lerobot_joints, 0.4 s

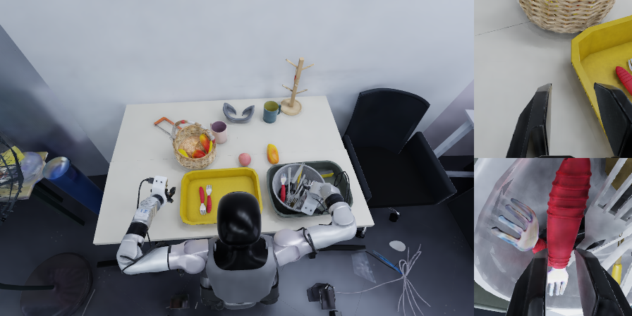R joints -74 -96 83 3 -37 -35 33, 275 -317 67, 34 -11 -93, 46 89 7, 18. L joints 24 92 23 -12 -85 21 -10, 306 276 122, 79 -23 -57, -28 -96 1, 32. Camera -191 19 1071, 55 -2 -83, -4 -100 0
{"right_j1.pos": -74.4, "right_j2.pos": -96.3, "right_j3.pos": 83.3, "right_j4.pos": 2.9, "right_j5.pos": -37.5, "right_j6.pos": -35.0, "right_j7.pos": 32.8, "right_grip.pos": 22, "left_j1.pos": 23.6, "left_j2.pos": 91.6, "left_j3.pos": 22.8, "left_j4.pos": -11.7, "left_j5.pos": -84.5, "left_j6.pos": 20.9, "left_j7.pos": -9.8, "left_grip.pos": 39}

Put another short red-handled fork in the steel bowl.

{"right_j1.pos": -73.8, "right_j2.pos": -96.4, "right_j3.pos": 82.4, "right_j4.pos": 2.9, "right_j5.pos": -37.5, "right_j6.pos": -34.9, "right_j7.pos": 33.2, "right_grip.pos": 0, "left_j1.pos": 23.6, "left_j2.pos": 91.6, "left_j3.pos": 22.8, "left_j4.pos": -11.7, "left_j5.pos": -84.5, "left_j6.pos": 20.9, "left_j7.pos": -9.8, "left_grip.pos": 40}
